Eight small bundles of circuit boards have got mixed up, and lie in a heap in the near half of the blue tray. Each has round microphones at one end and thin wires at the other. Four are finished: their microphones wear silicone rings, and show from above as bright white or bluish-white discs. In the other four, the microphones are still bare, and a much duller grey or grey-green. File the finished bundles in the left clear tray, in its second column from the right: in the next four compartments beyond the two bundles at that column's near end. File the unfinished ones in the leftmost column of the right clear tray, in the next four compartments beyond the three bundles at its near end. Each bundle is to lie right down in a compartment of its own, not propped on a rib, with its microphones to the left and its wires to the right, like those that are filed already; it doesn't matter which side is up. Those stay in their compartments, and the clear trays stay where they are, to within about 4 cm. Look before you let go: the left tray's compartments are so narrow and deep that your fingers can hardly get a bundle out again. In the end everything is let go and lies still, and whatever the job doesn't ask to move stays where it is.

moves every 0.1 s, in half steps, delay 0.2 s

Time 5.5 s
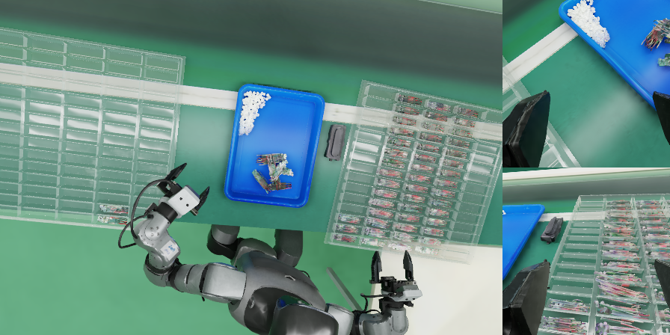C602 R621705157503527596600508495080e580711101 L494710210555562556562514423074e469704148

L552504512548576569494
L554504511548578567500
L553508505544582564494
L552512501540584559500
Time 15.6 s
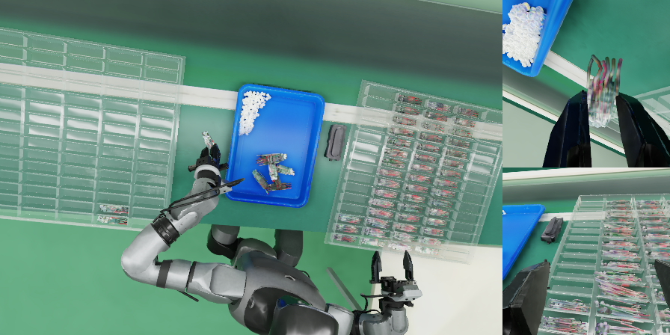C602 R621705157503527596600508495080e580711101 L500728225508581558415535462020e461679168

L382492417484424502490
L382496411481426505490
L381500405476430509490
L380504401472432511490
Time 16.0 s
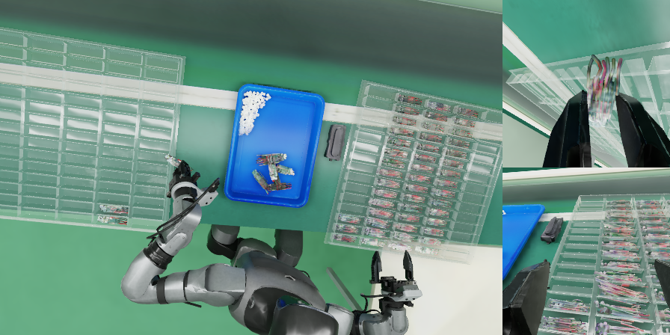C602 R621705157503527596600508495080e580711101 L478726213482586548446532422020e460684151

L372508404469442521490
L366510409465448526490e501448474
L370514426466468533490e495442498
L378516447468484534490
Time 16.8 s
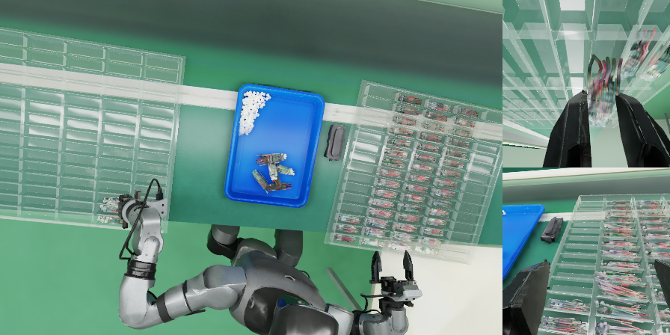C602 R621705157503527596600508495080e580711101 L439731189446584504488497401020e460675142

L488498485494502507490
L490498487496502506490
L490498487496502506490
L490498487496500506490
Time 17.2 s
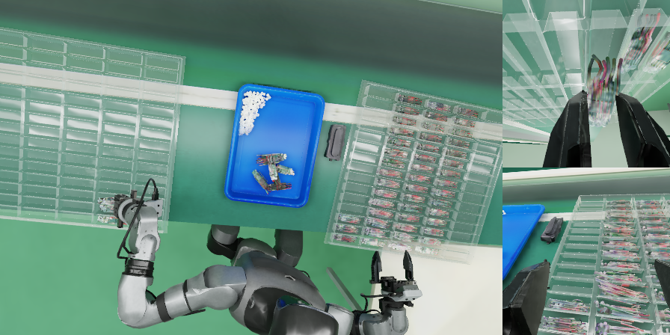C602 R621705157503527596600508495080e580711101 L436731189443582503486494401020e460674143

L495498491
L496498495
L499498496
hold
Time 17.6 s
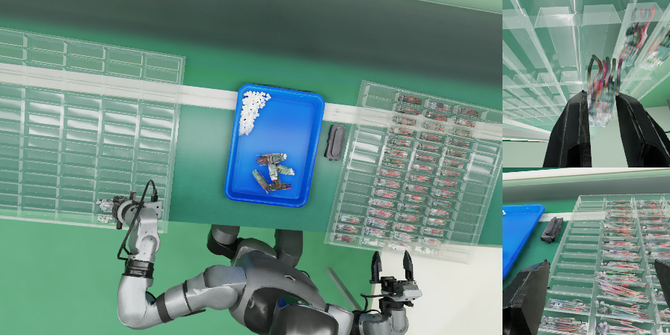C602 R621705157503527596600508495080e580711101 L435731187442581502486492401020e460674143

hold
hold
hold
L486508501
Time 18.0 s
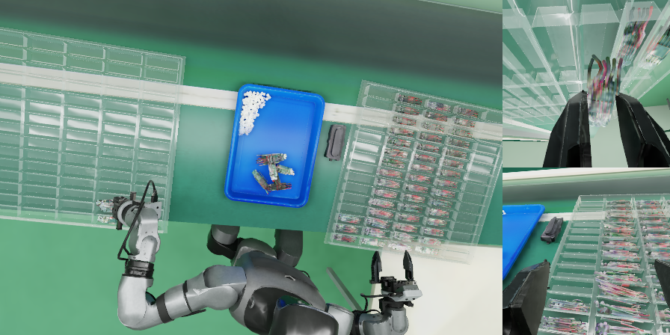C602 R621705157503527596600508495080e580711101 L435731187441581502486492401020e460674143

L473518502
L470528501
L479532502
L489530500
L494528500
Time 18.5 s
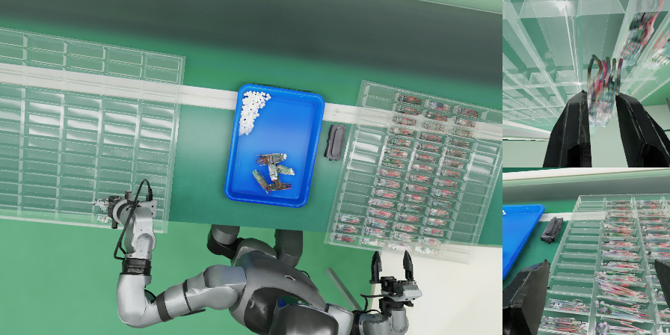C602 R621705157503527596600508495080e580711101 L431734187441581502486492401020e460675144

L497522499
L498516501
L498508501
L499504503
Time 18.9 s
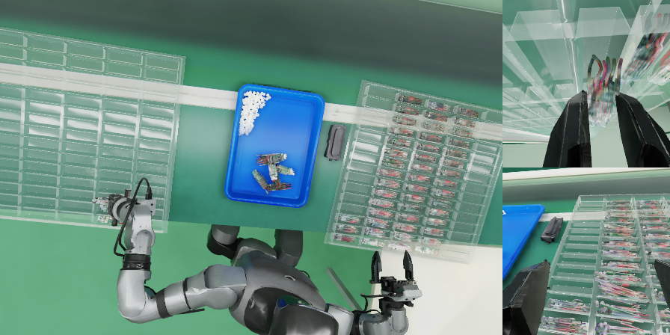C602 R621705157503527596600508495080e580711101 L430738187442581502486492401020e459677145

hold
hold
hold
hold
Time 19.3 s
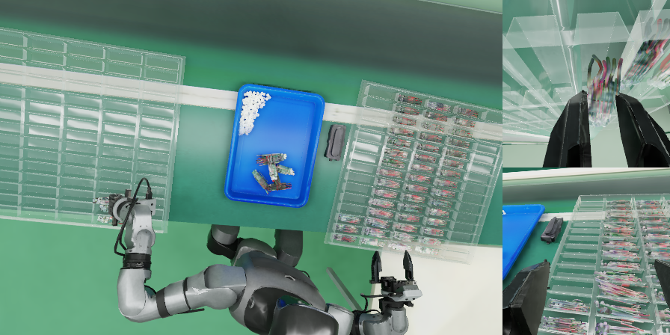C602 R621705157503527596600508495080e580711101 L430739187441581501486492401020e459677145

hold
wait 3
R486498514496496501495 L506500500500502500490
R474496527492492501495 L513498501
R445496556484484502493 L513498499498504501490
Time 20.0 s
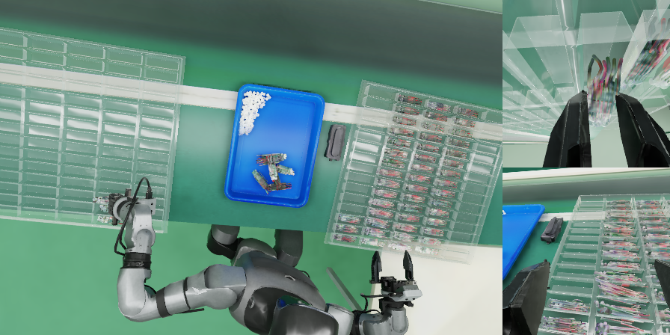C602 R621705157503527596600508495079e581711101 L430739187441581502486492401020e459677145

R422500575478478504495e543490507 L509498496
R413506575478478504492e549492515 L505498496
R416516565479480506494 L503500497
R423520556481484507492 L501500497500500500514
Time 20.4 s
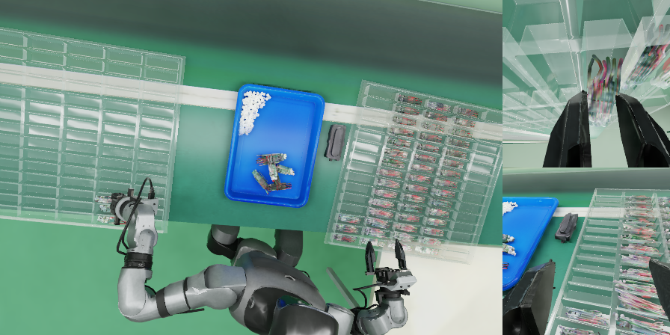C602 R611704166494536593600508503070e586710102 L432739188441581503484492402020e459677145

R418522554484480508495 L501500497500498500506
R412524554486480508493 L501484497
R412526554485480506495 L501470497
R406534550483480507492 L501460502
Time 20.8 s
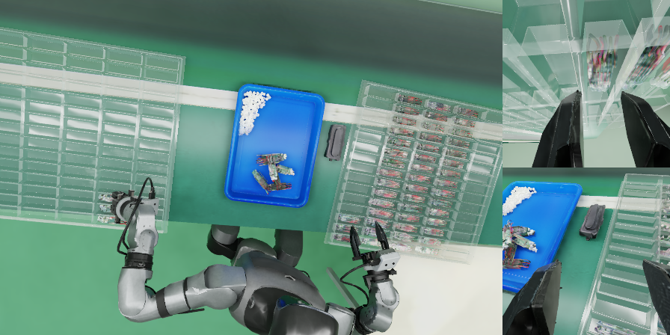C602 R599707177485546588599510511061e595706104 L432738188441581503484491402027e459677145

R404542546480480508494 L503458503
R399552544478480504492e526504573 L503472503501500497512
R391554545477476502495e522498577 L504488505501500497512
R382556544478476500493 L503498503501500497507
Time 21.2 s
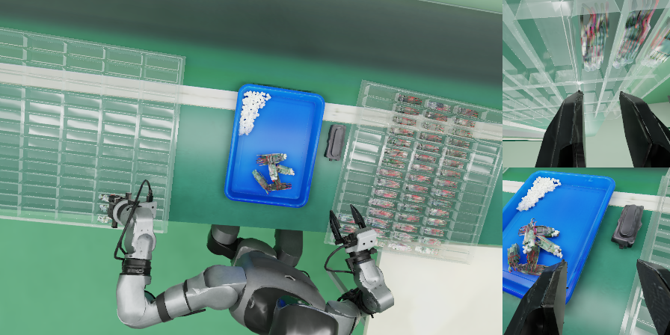C602 R583711187475552582597513522051e601708117 L431732187440580502484491402028e460674144

R374556541480474497495
R367562528478472487492
R369564521479470478495e454506608
R381562508481468473500e453496595
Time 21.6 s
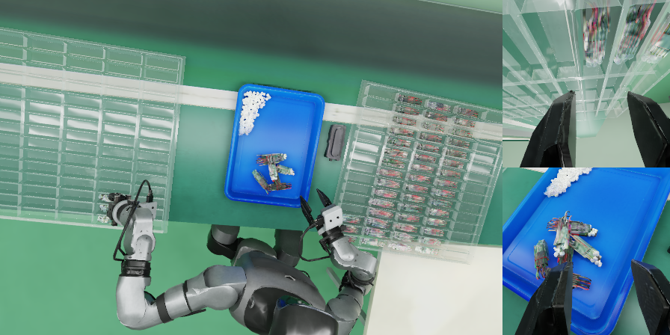C602 R563719196464560572593514535042e601709134 L432731188441581502484491402038e460673143

R396560498484470470500
R426546492488478475500
R451532491491484478500
R479516495497490486500
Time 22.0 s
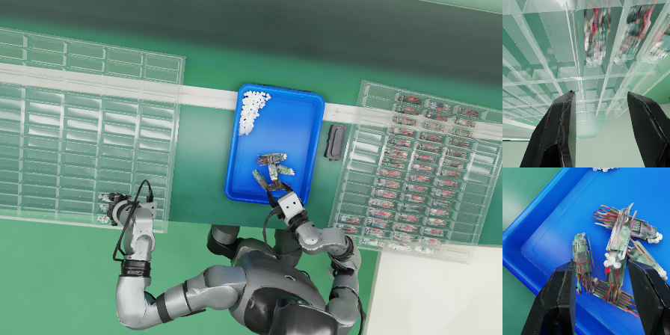C602 R542729197461572557586506551039e593710149 L432731188441581502484491402038e460673143

R486502497500492496500
R496496501
R498494505
R498494505
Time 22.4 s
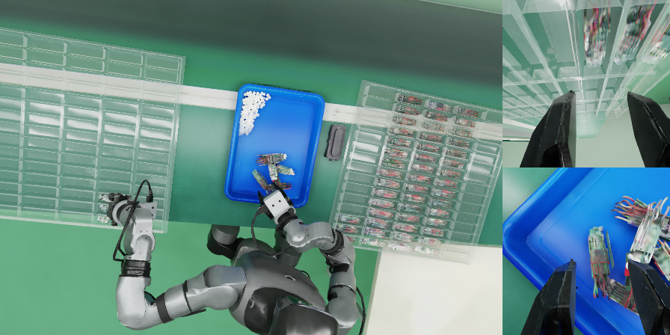C602 R538733195464577553584502555039e589710153 L432731188441581502484491402038e460673143

R498494505
R498494505
R497496503
R496496501
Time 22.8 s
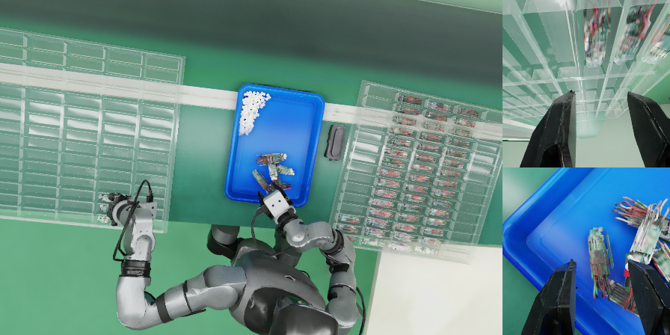C602 R538733196464577553583501555039e589710153 L432731188441581502484491402038e460673143

hold
hold
hold
hold
